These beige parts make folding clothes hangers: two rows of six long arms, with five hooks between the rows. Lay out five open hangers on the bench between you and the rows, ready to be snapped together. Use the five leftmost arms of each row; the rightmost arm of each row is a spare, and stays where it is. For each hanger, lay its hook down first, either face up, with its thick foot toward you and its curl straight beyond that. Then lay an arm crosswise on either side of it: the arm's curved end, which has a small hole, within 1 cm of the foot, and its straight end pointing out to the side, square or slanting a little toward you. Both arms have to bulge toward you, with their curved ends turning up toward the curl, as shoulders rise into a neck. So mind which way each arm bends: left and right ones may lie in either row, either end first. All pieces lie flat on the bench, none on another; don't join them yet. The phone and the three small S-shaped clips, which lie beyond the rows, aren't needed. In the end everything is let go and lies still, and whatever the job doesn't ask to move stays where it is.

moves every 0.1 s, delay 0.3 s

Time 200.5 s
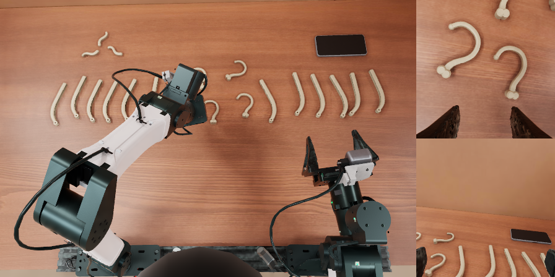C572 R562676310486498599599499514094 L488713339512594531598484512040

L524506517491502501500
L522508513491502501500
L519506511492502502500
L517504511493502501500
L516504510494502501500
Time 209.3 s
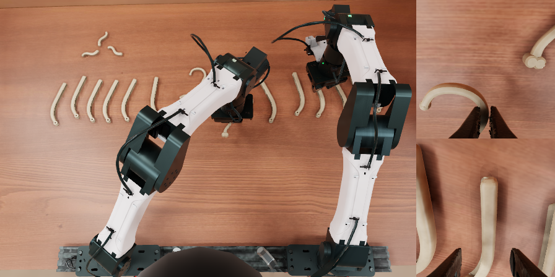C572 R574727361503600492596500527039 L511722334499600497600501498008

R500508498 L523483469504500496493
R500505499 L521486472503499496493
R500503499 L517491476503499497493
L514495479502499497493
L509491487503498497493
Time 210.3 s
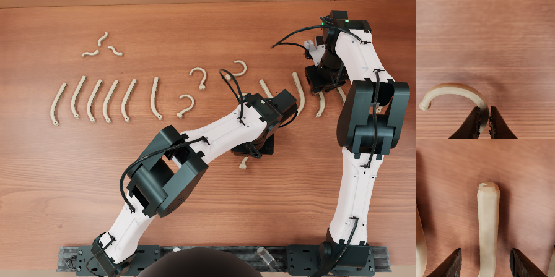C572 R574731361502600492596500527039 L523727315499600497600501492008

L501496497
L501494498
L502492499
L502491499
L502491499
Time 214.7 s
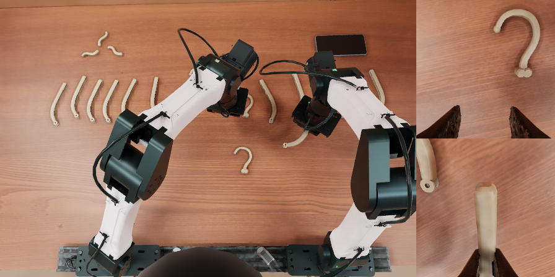C572 R561722327501600496581497441011 L508716343509599512597494476039

R477492468503530505490 L484507536503508500500
R478493469503530505490 L484508535503508500500
R478495469502530505490 L484510534502509500500
R479497470501530505490 L485512532502509501500
R480500473501530505490 L486515529502509501500
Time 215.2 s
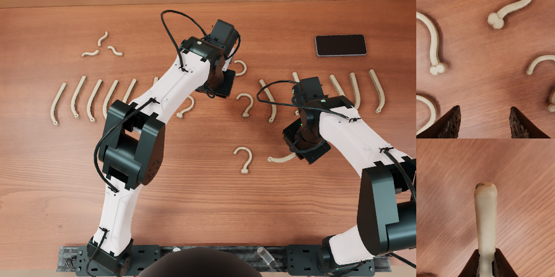C572 R552721311497600498555500417011 L500716359510598518595496470039

R483503476500530505490 L488519524502508501500
R485506479500530504490 L489522521502508501500
R489502487500523504490 L494519515501506501500
R491502491500520503490 L495519511500506501500
R492503493501519504490 L496520510500506501500
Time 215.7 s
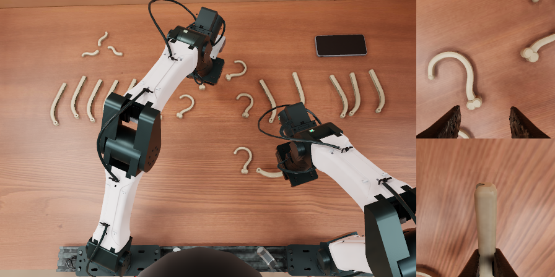C572 R546724299495600499526500403011 L494719369509597522593499463039

R492502494501514503490 L497517509500504500500
R494500495500511503490 L496518505499503501500
R494499499501508503490 L497518503499503500500
R495499499501506503490 L497518502498503501500
R495498498500504502490 L496519499497502501500
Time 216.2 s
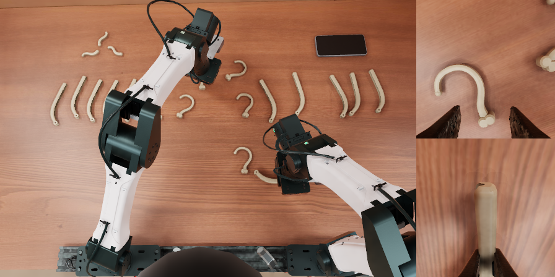C572 R545727296494600498506499400011 L492722371509597523591501459039

R495497499 L495518498496501501500
R495496499 L495518498496501501500
R496497499 L496518498496501501500
R496497500 L496518498496501501500
R496500500 L497519498497501501500
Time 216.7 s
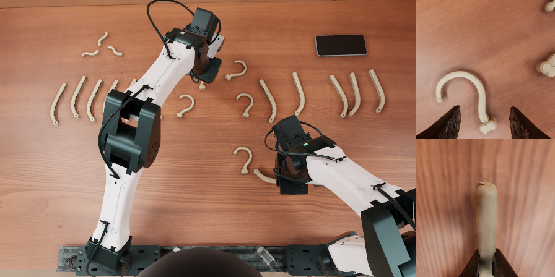C572 R545728295493600499502499400011 L493722372510596525591501458039

R496503500 L499514499
R497506500 L500510500
R498508499 L501510500
R499510497 L500512499
R500509497 L500510498
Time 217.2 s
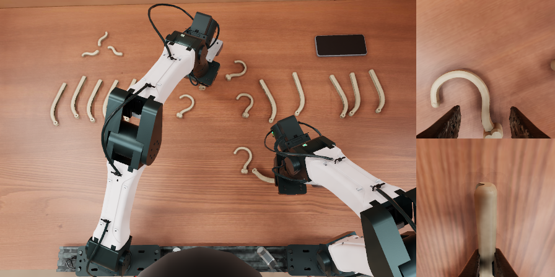C572 R543728296491600500501500400011 L492727372509597522590502457039

R500508496 L500509498
R499506497 L500507499
R499505497 L500506499
R500505497 L500505498
R501504498 L500505498
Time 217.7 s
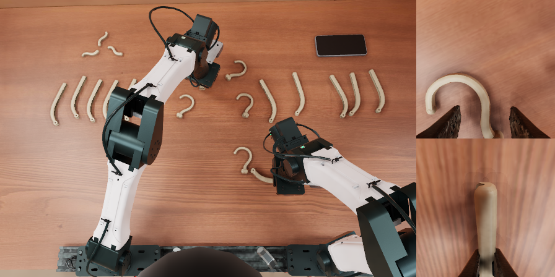C572 R542730296491600500501500400011 L492729372509597522590502457039

R501504498 L500504498
R501504498 L500503499
R501503498 L500502499
R501502499
R500501500
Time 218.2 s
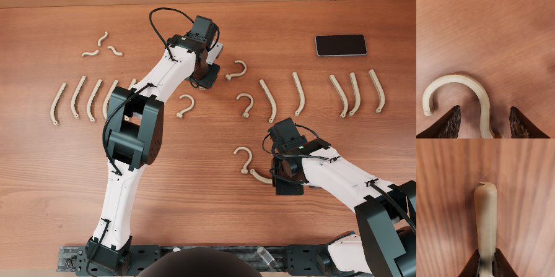C572 R542731296491600500501500400011 L491730371509597522590501457039

hold
hold
hold
hold
R500499500501500500529 L500500500500500500462
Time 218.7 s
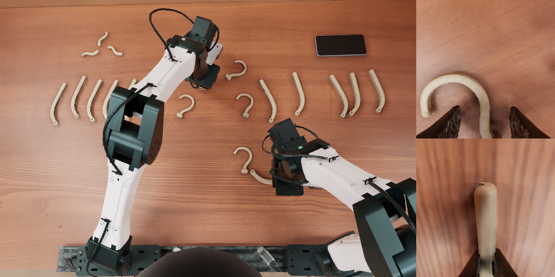C572 R542731295492600499501499400011 L491731371509597521590501457039

R500499500501500500529 L500500500500500500462
R500499500500500500520 L499500500500500500487
L499500500500500500494
L499500500500500500494
L499500500500500500494
R498493505502498501500 L501485505503500499494
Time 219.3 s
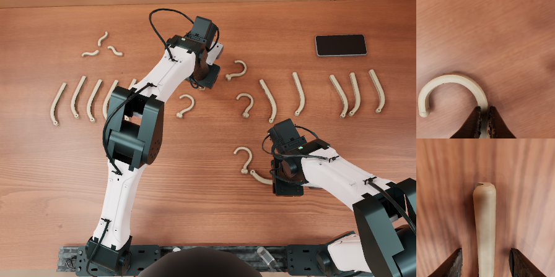C572 R542731295492600499501499400038 L492731371510597521590500456007

R496486509504497502500 L503471510506500498494
R494482513506496502500 L504463513507500498494
R494476514507490502500 L503456512507501498494
R494472513506484501500 L503449512508502498494
R494472515506478499500 L500447507508502498494
R493473521506474499500 L498444502508503497494
R492478530506473498500 L492448493508503497494
R492483536506472498500 L486459481506503498494
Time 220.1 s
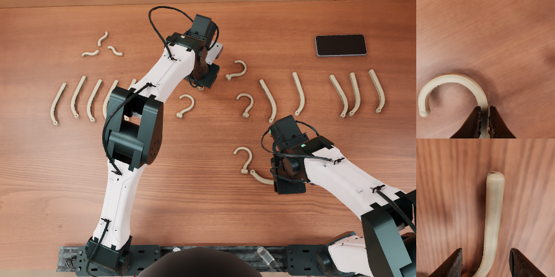C572 R542725296491600500512501401038 L491728370509598519589501455007

R493491540504472496500 L483472473504504498494
R494495540503471495500 L483479470503504499494
R498497531503479496500 L490479481503503498494
R500497532504479496500 L490478482504503498494
R499497537504478496500 L488479479505504497494
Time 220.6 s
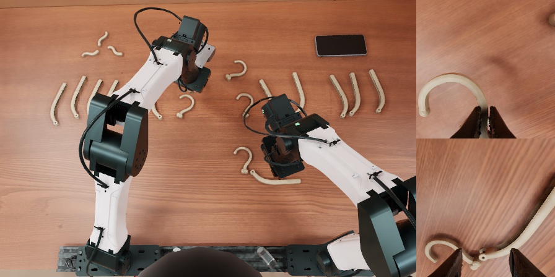C572 R536720308491600501544505410038 L484722360509598520588502453007

R496497545504475495500 L484480472504504498494
R496497546504473495500 L483479473505504497494
R497497546504472495500 L484480473505505497494
R498497546504472495500 L483482472505505497494
R498498546504472495500 L483483472505505498494
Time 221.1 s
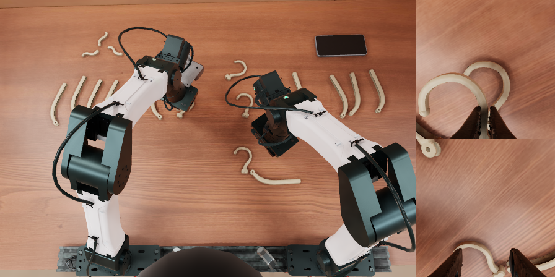C572 R532719321492600501567506426038 L476722348509598518587501450007

R497498546504472495500 L484484472505505498494
R497500545503472495500 L484485473505505498494
R498501545503472495500 L485487474505505497494
R499504542503472495500 L486490477505505497494
R500506540503472495500 L487493478505505498494
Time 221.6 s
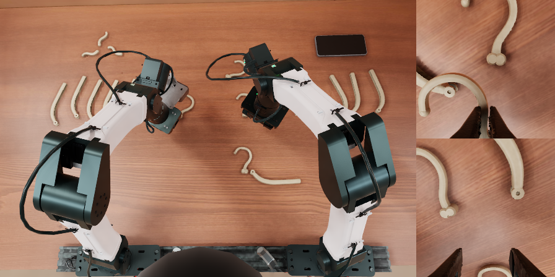C572 R528719338495600501587505452038 L466722333510598517584501446007

R502511534503472495500 L490498482504505498494
R503514529502473495500 L492500485503505498494
R506511519501480496500 L497497493503504498494
R507511514501482496500 L499497496504504498494
R508510513501483496500 L500497500505504498494
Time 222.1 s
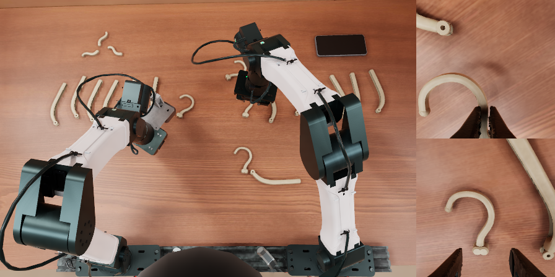C572 R525722351497600502599504483038 L459725322510598517582501443007

R508508512501487496500 L500495500504503498494
R508509509500490496500 L502495502503502498494
R509508507500492497500 L503495504504502497494
R508506506500495497500 L503494505504501497494
R508504506500497497500 L503493504503501498494
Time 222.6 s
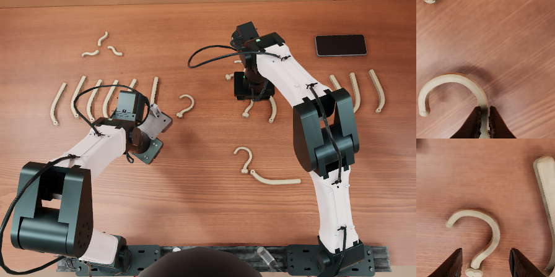C572 R524726353498600501600502502038 L457728318511598515580500441007

R508503506500498498500 L504492505503501498494
R508503507 L504491505503501498494
R507502507 L504491506503501498494
R507502507 L504491506503501498494
R506505505 L504495505503501498494
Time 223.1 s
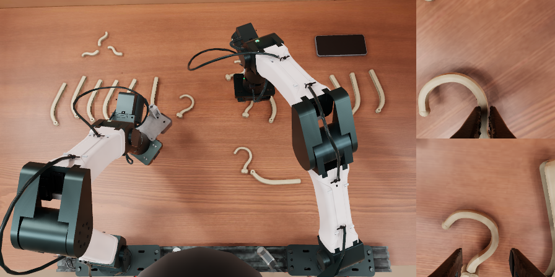C572 R525727353499600500600501506038 L457729318511598516580500440007

R505507503 L503498506503500499494
R502508501 L502502505
R501510500 L502505502
R501512500 L501509498
R502512499 L501510496
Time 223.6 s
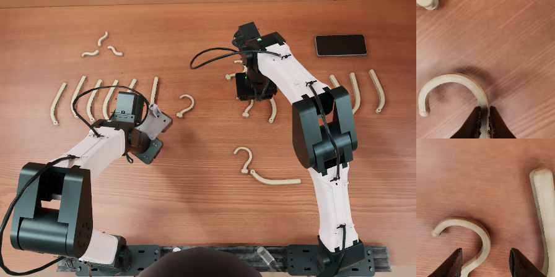C572 R526728354500600500600500507038 L458728320513597519580501440007

R502511497 L501510495
R503510496 L501509496
R502508496 L501509495
R502508496 L501508495
R503508496 L501508495
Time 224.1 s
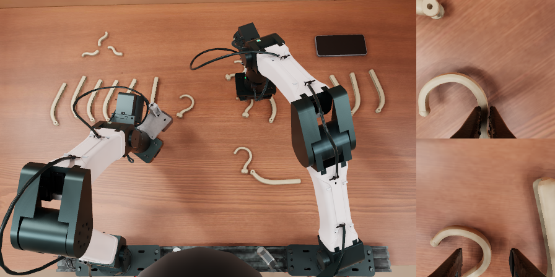C572 R526730355500600501600500507038 L458728321513597521580502440007

R503508496 L501507496
R503506496 L500506496
R502504497 L500503498
R500501499
hold
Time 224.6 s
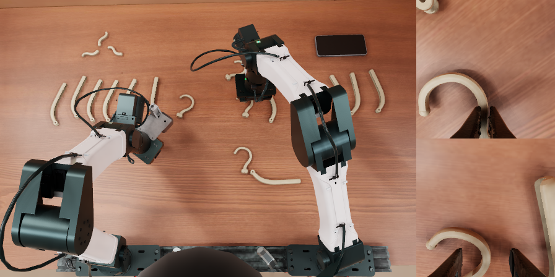C572 R527731354500600500600500507038 L458730320513597519580501440007

hold
hold
R500499500501500500461 L500500500500500500533
R500499500501500500461 L500500501500500500533
R500500499500500500485 L500500500500500500521
R500500498499500499492
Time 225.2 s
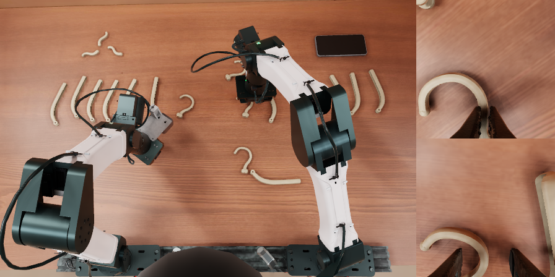C572 R527732354500600500600500507015 L458731319513597518580501440018

R500500498499500499492
R500499498499500499492
R498484505503500501492 L500489507503500499500
R495469511507500502492 L501478514506499499500
R496462511506500502492 L501471514505498500500
R495455512507500503492 L501464515505497500500
R497452511508500503492 L495461519506496501500
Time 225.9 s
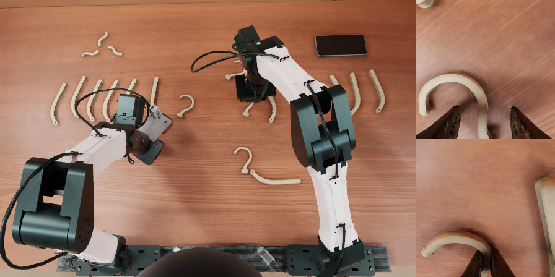C572 R527732354501600500600499507008 L458731319513598518580500440039

R501453507508500503492 L490463520506496501500
R507457503507500503492 L480469522506495502500
R512463500506499503492 L471474525505495502500
R519473492504499502492 L465479526504496503500
R521482488503499501492 L462485526503498503500
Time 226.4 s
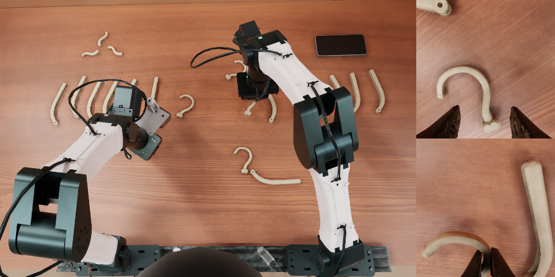C572 R528724353501600501600499507008 L456722321512598517582500443039

R520485488503499501492 L461493524501499503500
R519483492504499502492 L461496522499499503500
R519482493505498502492 L462494523500499503500
R519482494505498502492 L462493523501500503500
R519483493505498502492 L461493523501500503500
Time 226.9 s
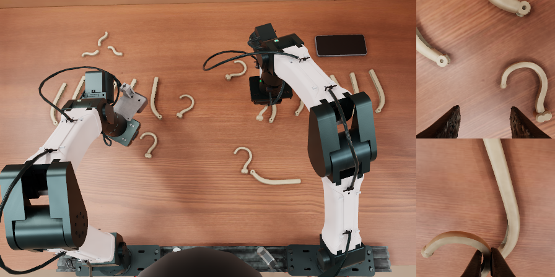C572 R536722347502600498600498507008 L442719328509598517587501451039

R519484494506498502492 L460493523500500503500
R519484494505498502492 L460493523500499503500
R519484494505498502492 L460493523501499503500
R519484494505498502492 L459493522501499503500
R518485493505498502492 L459493521500499503500
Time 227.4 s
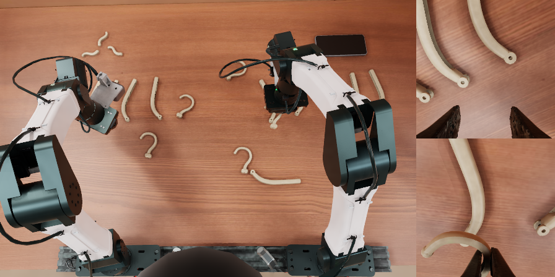C572 R546722341502600498600498507008 L426720336506599514590501456039

R518485493506498502492 L459493521500499503500
R518486494506498502492 L458494522500499503500
R519486493505498502492 L458494521500499503500
R519487494505498502492 L458494520500498503500
R518488494505498502492 L459495519500498503500
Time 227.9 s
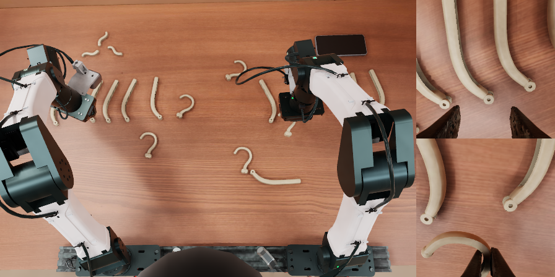C572 R555722335502600498600498508008 L410719343504599513592501461039

R517489494505498502492 L459496519500498503500
R516492495505498501492 L462499518499498503500
R515495496505498501492 L464502517499498503500
R513499497504498501492 L469506514499498503500
R512502497504498501492 L472509510498498502500
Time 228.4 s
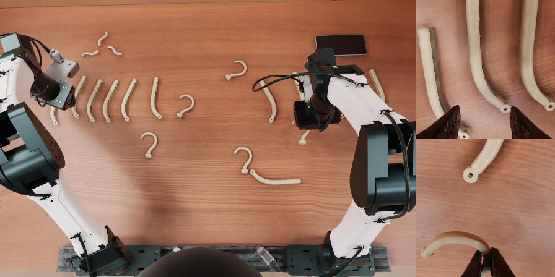C572 R564723330502600498600499508008 L395720350503599511594501466039

R508503499504498501492 L478510506497498502500
R506504499503498501492 L482510504498499502500
R503499502503498501492 L488505502
R501498503503499501492 L491502501499500501500
R500499504503499501492 L492501500
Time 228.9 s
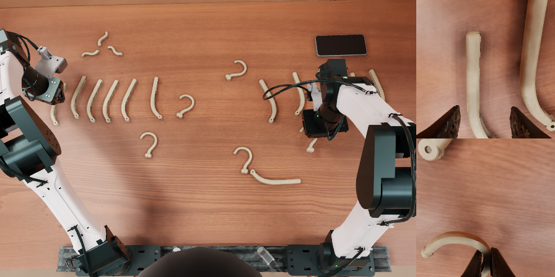C572 R568728327501600497600499509008 L387725354502600507595500470039

R500499504503499501492 L492500501
R500497504 L493499500
R500496504 L494499500
R500496504 L494499500
R500496504 L494499500
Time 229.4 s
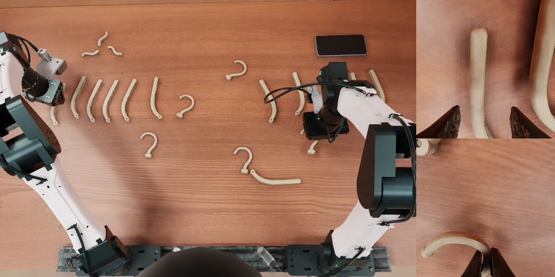C572 R569729327501600498599499510008 L386727353502600506595500470039

R500496504 L494499500
R499500503 L494502501
R499503503 L496504501
R499505501 L498507500
R499507500 L500509500
R499509499 L500511499
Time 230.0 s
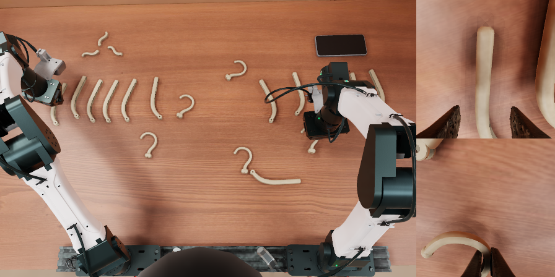C572 R569729327501600500599499511008 L385727353502600506596500471039

R498508498 L501511497
R498508498 L503511495
R498507498 L503510494
R498506498 L503509494
R498505497 L503508495
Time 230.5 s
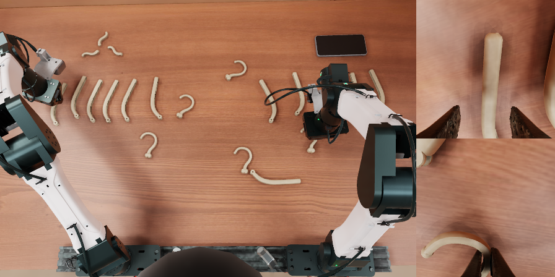C572 R569730328501600502599498511008 L384728355501600508596502470039

R498505498 L503508495
R498504498 L503508495
R499502499 L502507495
L502504497
hold
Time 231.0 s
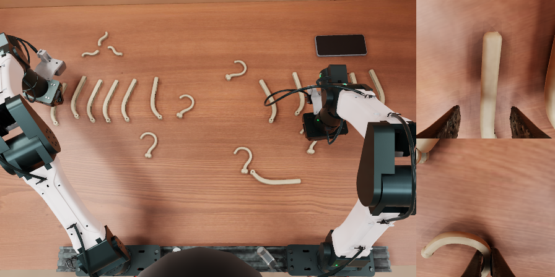C572 R569732328501600500599499511008 L385730354501600507595501470039

hold
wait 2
L500499500
R500500500500500501532 L500499500500500500461
R500500500500500501532 L500499500500500500461
R499500500500500501521 L500499500500500500486
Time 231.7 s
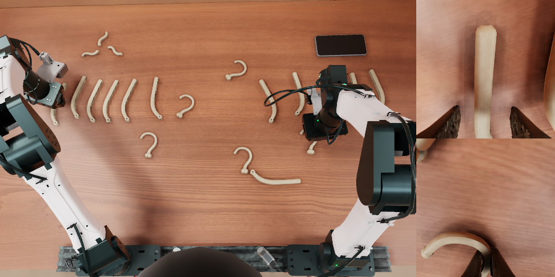C572 R569732327501600500599499511008 L385731353502600506595500470039

L500499500500499500491
L500499500500499500491
L500499500500500500491
R500490507503500500500 L497483506503498502491
R500479514506500500500 L494467512506496503491
